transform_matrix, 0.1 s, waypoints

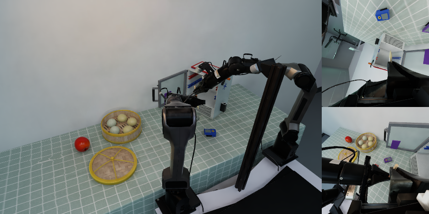R 311 12 282, 53 44 -73, 52 -84 -12, 6. L 291 21 229, 35 -80 -48, 80 53 -29, 6. Camera -441 580 841, 73 -37 -58, -45 -89 0
right matrix: 0.667 0.523 0.530 0.311 0.314 -0.843 0.436 0.012 0.675 -0.125 -0.727 0.282; gripper: 0.006
left matrix: -0.492 0.795 0.355 0.291 0.279 0.530 -0.801 0.021 -0.825 -0.295 -0.482 0.229; gripper: 0.006

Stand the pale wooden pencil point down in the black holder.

right matrix: 0.671 0.525 0.524 0.310 0.316 -0.841 0.438 0.013 0.671 -0.128 -0.730 0.280; gripper: 0.000
left matrix: -0.493 0.794 0.356 0.291 0.278 0.531 -0.800 0.021 -0.825 -0.295 -0.483 0.229; gripper: 0.034
